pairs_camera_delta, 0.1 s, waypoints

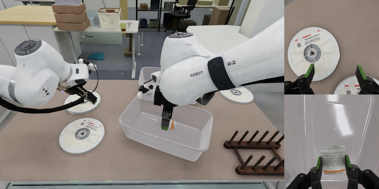R 94 113 624, -2 79 61, 26 -59 77, 49. L -249 17 716, 14 41 90, 85 41 -32, 87. Camera 544, 2 -78 -62

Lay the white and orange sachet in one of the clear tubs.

R: position x=+0 y=+27 z=+22 rotation rx=+0.3 ry=+0.1 rz=+0.2 grip=-40
